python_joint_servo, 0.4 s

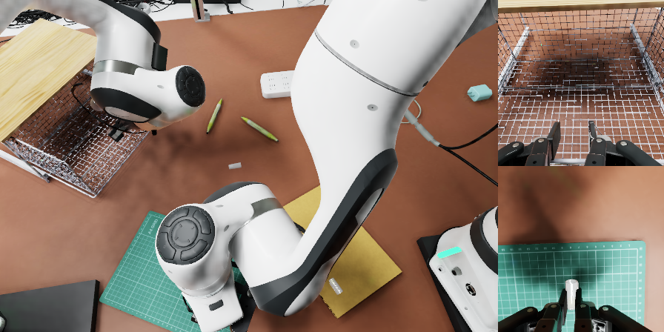R joints 54 31 32 -127 -35 151 -128, -1 12 21, -1 0 -100, -88 48 1, 13. L joints -30 30 -29 -117 58 103 -150, 422 217 101, 41 62 -67, 83 -55 -1, 35. Camera -133 -55 716, 53 -5 -85, -13 -99 -3
right.servo_j([0.944, 0.536, 0.563, -2.217, -0.602, 2.632, -2.233])
right.gripper.move(0.013)
left.servo_j([-0.521, 0.520, -0.507, -2.034, 1.006, 1.799, -2.612])
left.gripper.move(0.035)

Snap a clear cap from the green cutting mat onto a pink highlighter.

right.servo_j([0.851, 0.360, 0.628, -2.300, -0.467, 2.588, -2.212])
right.gripper.move(0.000)
left.gripper.move(0.036)
